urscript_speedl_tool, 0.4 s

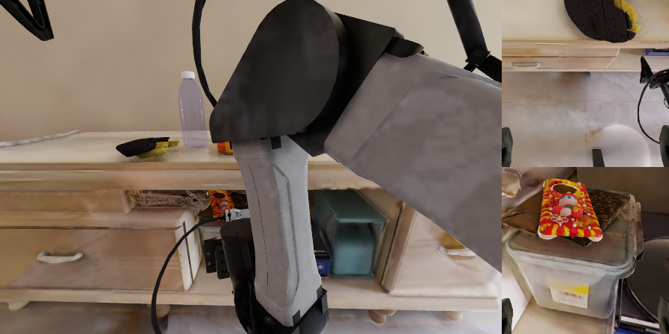R -37 300 358, -21 25 95, 98 1 21, 98. L -266 -83 223, -1 88 47, 100 2 -2, 98. Camera 105, -1 32 95, 100 2 0

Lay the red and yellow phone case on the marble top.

speedl(in_tool([0.001, -0.003, 0.001, 0.00, 0.00, 0.00]), a=5) # right
rq_move(0) # right
speedl(in_tool([0.000, 0.000, 0.000, 0.00, 0.00, 0.00]), a=5) # left
rq_move(0) # left
